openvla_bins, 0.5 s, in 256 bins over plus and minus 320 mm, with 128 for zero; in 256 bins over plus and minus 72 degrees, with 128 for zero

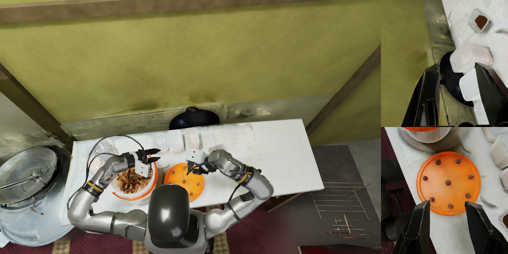R 19 161 849, -48 33 81, 27 -82 50, 31. L -132 111 871, 82 -16 56, -11 90 42, 30. Camera 1114, 0 -52 -86

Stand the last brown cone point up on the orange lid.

done
